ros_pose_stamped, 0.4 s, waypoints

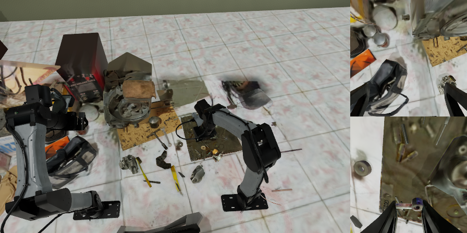R 299 -161 62, 2 20 -98, 34 -92 -18, 34. L 276 369 299, 46 -1 -89, -3 -100 0, 98. Camera -151 -30 929, 57 -1 -82, -5 -100 -2
right_pose: {position: {x: 0.2987, y: -0.1609, z: 0.0616}, orientation: {x: -0.980, y: -0.170, z: -0.025, w: 0.097}}
right_gripper: {position: 0.0344}
left_pose: {position: {x: 0.2755, y: 0.3692, z: 0.2989}, orientation: {x: 0.971, y: -0.014, z: 0.237, w: 0.004}}
left_gripper: {position: 0.0982}

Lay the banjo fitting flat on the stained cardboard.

right_pose: {position: {x: 0.3522, y: -0.1104, z: 0.0642}, orientation: {x: -0.976, y: 0.088, z: -0.075, w: 0.183}}
right_gripper: {position: 0.0000}
left_pose: {position: {x: 0.2754, y: 0.3692, z: 0.2989}, orientation: {x: 0.971, y: -0.014, z: 0.237, w: 0.004}}
